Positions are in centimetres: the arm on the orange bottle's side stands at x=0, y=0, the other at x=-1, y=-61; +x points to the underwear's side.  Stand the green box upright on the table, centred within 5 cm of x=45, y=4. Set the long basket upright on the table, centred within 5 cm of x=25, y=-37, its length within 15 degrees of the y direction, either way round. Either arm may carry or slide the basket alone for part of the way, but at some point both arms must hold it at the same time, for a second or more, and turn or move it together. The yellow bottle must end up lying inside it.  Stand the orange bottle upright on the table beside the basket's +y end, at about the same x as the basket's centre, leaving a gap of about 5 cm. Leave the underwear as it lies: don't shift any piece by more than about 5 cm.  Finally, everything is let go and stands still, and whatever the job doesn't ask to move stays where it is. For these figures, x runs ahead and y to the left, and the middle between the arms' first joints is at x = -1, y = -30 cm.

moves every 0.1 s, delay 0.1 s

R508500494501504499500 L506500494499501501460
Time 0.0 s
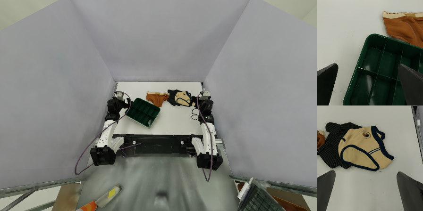C559 R577681362504527596600501496092 L426693366522529593597491479091

R516500487502508498500 L513500489497502502460
R534501472504518496500 L522502481491506505462
R550501459505527494500 L528502475485510509489
R562501448506535492500 L525502475480513513493
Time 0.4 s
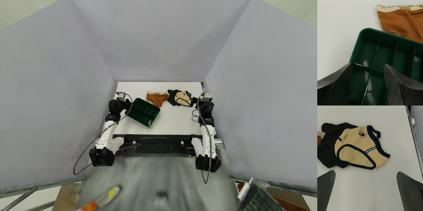C559 R581681358511524596599500489092 L430695362527535590596491475046

R567502443506539491500 L521500476478514516500
R567505440505541491500 L516506478476515517500
R566507438504542491500 L513514476474515518500
R561508436503543492500 L509515479477514516500
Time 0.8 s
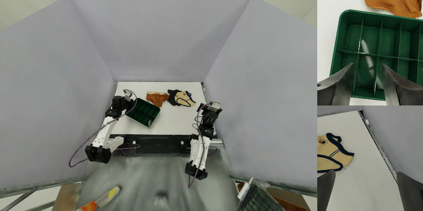C559 R598680339547511588588495453092 L437695356535556575592497460042

R557507434503543493500 L506512481481512514500
R551504431503543493500 L502507486488508510500
R547503428503543494500 L500502491493505507500
R540502426503542494500 L499496495498503504500
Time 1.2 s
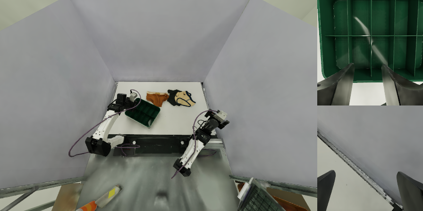C559 R614682319580503560560493420092 L439699350535573558587498451042

R534501426504541495500 L500492499501502503500
R527500426504540495500 L500490502502501502500
R522498428505539495500 L501489503503501502500
R515497428506538494500 L501489504503501502500
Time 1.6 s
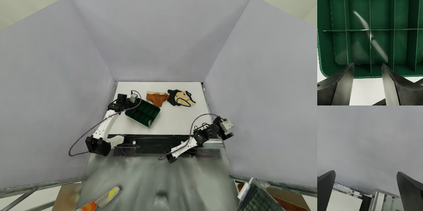C559 R623684296598499519519493402092 L438700349534576555586498450042

R510496428507537493500 L501489504503501501500
R503498427508536493500 L501490504
R498499429508535492500 L500494502
R494503433509532491500
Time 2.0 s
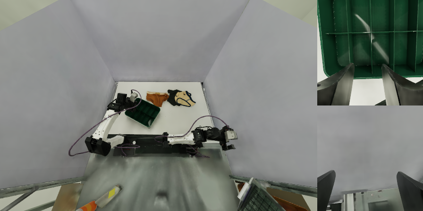C559 R625686272597498475475497403092 L439698350534574557586500449042

R492505435509531490500
R491509433511530489500
R491512431512530489500
R490518430514528489500
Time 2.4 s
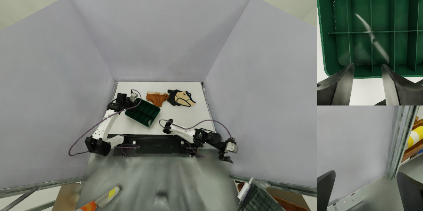C559 R620692250580498440440506420092 L438698350534575557586500449042

R489520430514527488500
R487517433514526486500
R488512435513525484500
R494506442511522483500
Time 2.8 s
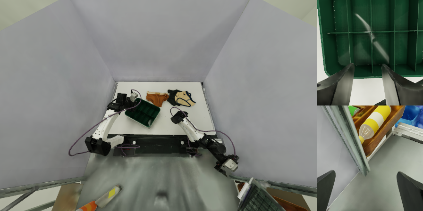C559 R614705229557511418418520446092 L438698350534575557586500449042

R498503445509520483500
R502494453504517484500
R504483457500515484500
R505469466494512485500
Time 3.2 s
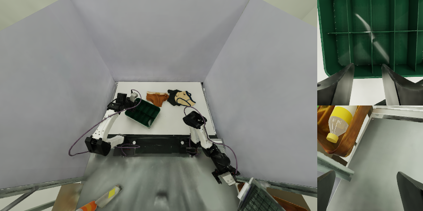C559 R613719217542528414411532467092 L438698350534575557586500449042

R504466473492509487500
R501470481492507490500
R500474486493505493500
R499477487494505494500
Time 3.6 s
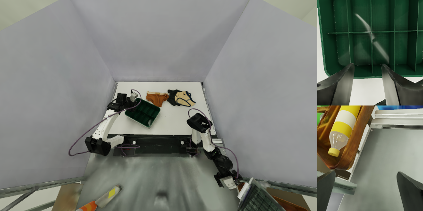C559 R615717213539524411412538472092 L438698350534575557586500449042

R499479488495504495500
R499479489495504495500
R499482490495504496500
R499489494497502497500
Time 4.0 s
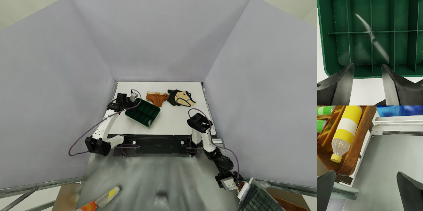C559 R615713210537520409412540473092 L438698350534575557586500449042

R499496498
hold
hold
hold
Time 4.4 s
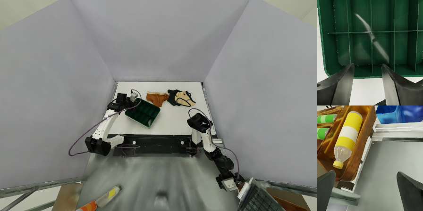C559 R615711209536517408413541473092 L438698350534575557586500449042

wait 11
R502506497504501501460 L502507502499500501500
R503509493507502501460 L504514503
R506520484515505501472 L507530505492499505500
R507532479521507501500 L508544506486498508500
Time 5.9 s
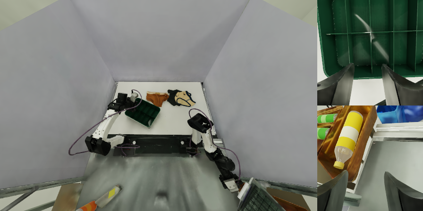C559 R616711208536519409413542474053 L439698350534575556585500448042

R511544475526510498500 L506557504478496512500
R512551474527512496500 L502558502475495514500
R518549472523513492500 L498553500478495514500
R523542469518514490500 L497549499481495512500
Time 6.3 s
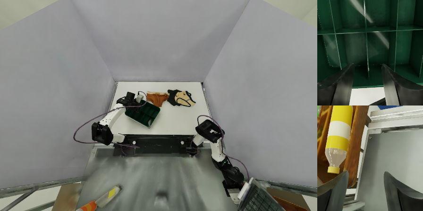C559 R621721200531539413413547490052 L443713352525589539585499447042

R529524466511512488500 L495545496488496509500
R535508463506509487500 L495543495493496505500
R537499467504503490500 L495538496498497503500
R540498473504498494500 L495539494499498502500
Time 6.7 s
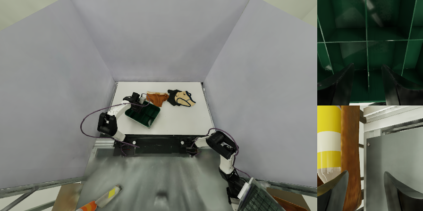C559 R630729189527548416418556505052 L443725353518594529586499449042

R535511488508493501500 L495535494498498502500
R531525501512489507500 L496531495498498502500
R522536513514487511500 L496522495
R516541519515486513500 L496517494
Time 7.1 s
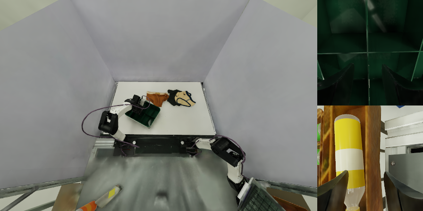C559 R640727180532549419420559504052 L443732353517594529586500449042

R510538521513487512500 L495514492498498502500
R508533520511488511500 L495513490497498502500
R507525517507491509500 L494513489496498502500
R505520514505493507500 L494513488496499502500
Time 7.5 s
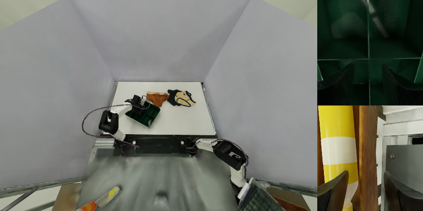C559 R642734183535560428415553502052 L443733354518594531586500450042

R505515512503495505500 L495511489496499502460
R504513510502496504500 L496507493497499501460
R504511508502497504500 L498502498499499501472
R504511508502497504500
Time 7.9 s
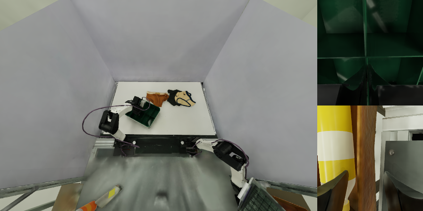C559 R642735184536562430414551501052 L442736351516595528587500450001

R504511508502497503500
R503510507501497503500
R501507505
R499504502
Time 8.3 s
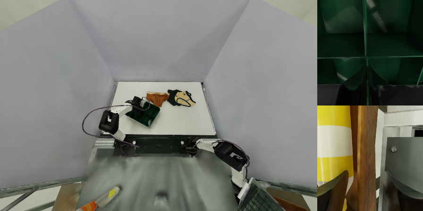C559 R644737186536564432413549500052 L442736351516595528587500450001

R498502501501500501460
R498502501501500500460
R498502501501501500460
R500500500500501499485
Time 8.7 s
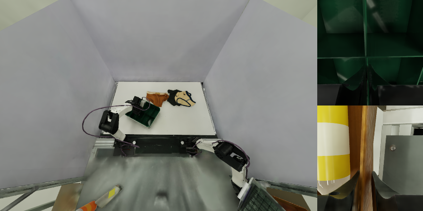C559 R643738186535565433412547499012 L442736351516595528587500450001

R501497499499501498492
R502494497498501498493
R502495497498501498493
R502495498498501498493
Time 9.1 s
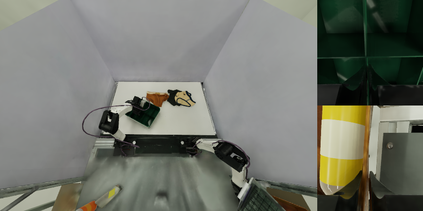C559 R643739187535566434411546499008 L442736351516595528587500450001

R501495498 L499495499
R502495498 L499490499
R502495498 L500479499
R502494497 L500468499
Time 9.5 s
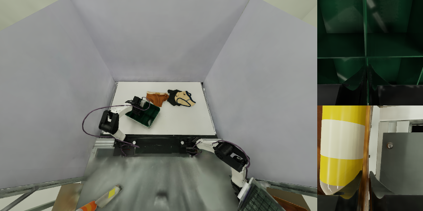C559 R643740187535566433411546499008 L442736351515595528587500451001

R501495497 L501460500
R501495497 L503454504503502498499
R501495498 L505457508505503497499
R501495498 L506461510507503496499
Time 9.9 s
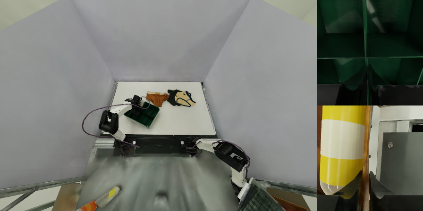C559 R643739187535566433412547500008 L441731349511597522588501453001

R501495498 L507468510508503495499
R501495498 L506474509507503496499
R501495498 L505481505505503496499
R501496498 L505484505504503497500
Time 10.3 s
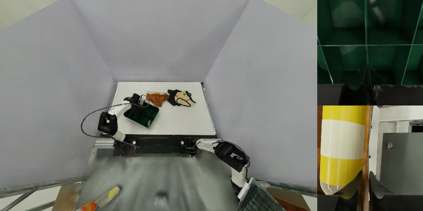C559 R643739187535566433412547500008 L441726350512596524588501453000

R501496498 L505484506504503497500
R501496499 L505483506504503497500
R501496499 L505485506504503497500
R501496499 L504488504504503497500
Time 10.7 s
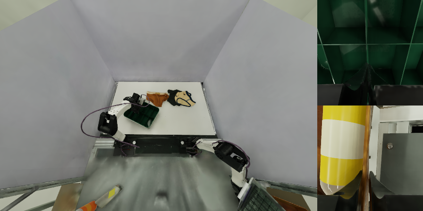C559 R643739187535565433412547500008 L441725351512596526588501453000

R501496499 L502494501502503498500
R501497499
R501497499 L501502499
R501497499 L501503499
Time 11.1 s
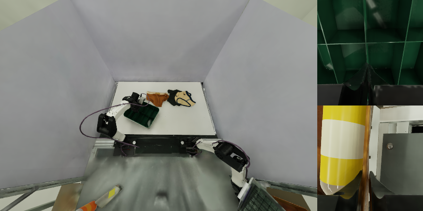C559 R643739187535565433412547500008 L442722351515595528587501451000

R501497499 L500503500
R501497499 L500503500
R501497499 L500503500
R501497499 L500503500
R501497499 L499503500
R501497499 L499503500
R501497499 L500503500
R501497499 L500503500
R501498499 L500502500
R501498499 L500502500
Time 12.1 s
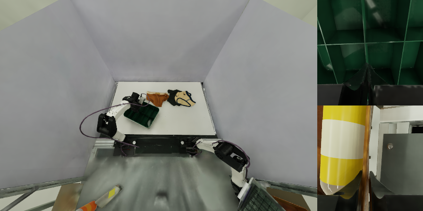C559 R643739187535565433412547500008 L442722351516595528587500450000

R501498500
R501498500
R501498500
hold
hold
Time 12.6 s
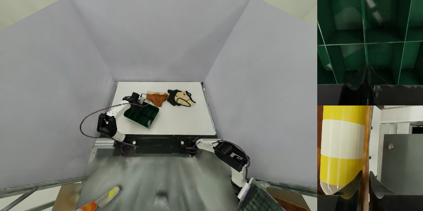C559 R643739187535565432412547500008 L442722351515595528587500450000

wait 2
L500501500500499500540
L499501500500499500540
L499501500500499500535
hold
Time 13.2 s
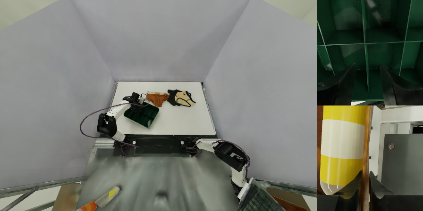C559 R643739187535565432412547500008 L442722351515595528587500450039

hold
hold
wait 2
L499504498
L498508497500498500500
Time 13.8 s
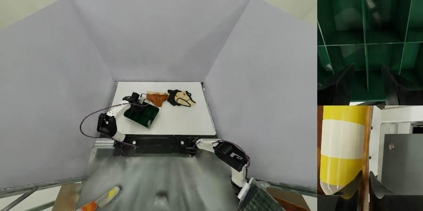C559 R643739187535565432412547500008 L442722351516595528587500451042

L497517497
L497522498500496500500
L499525501501497500500
L499527504
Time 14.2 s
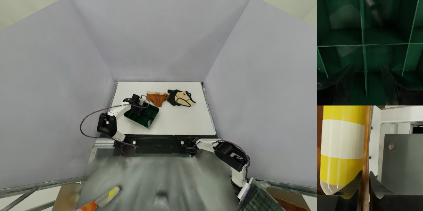C559 R643739187535565432412547500008 L442728349515595526588499452042

L500524506
L500519506
L500510507503499500500
L500505507503500500500
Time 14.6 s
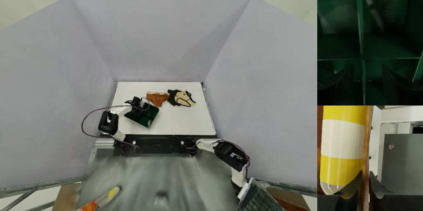C559 R643739187535565432412547500008 L442736349515596526588499453042

L499502506
L499501504
L498501502
L498501501
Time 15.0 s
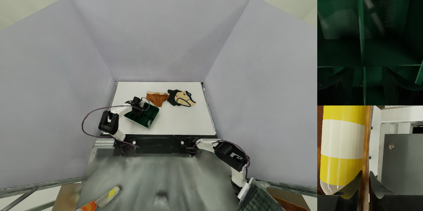C559 R643739187535565432412547500008 L442736350515595527588499453042

L498501500501500501460
L497501500500500501460
L497500500500500501472
hold
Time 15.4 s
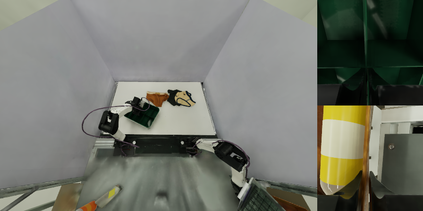C559 R643739187535565432412547500008 L442737350515595528589500454001

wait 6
L500496499
L500494499
L500488500
L500482500
L500477500
L502473501
L503474503
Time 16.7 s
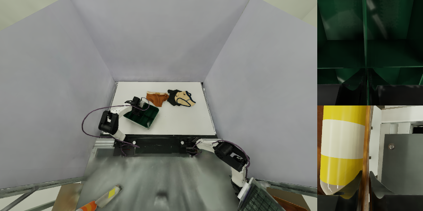C559 R643739187535565432412547500008 L441736349513596525589500454001

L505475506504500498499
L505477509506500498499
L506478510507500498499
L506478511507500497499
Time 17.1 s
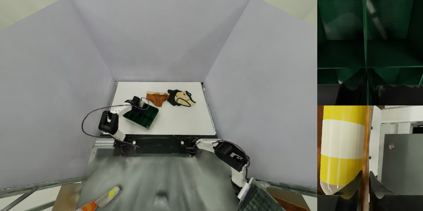C559 R643739187535565432412547500008 L440734347512597522589500454001

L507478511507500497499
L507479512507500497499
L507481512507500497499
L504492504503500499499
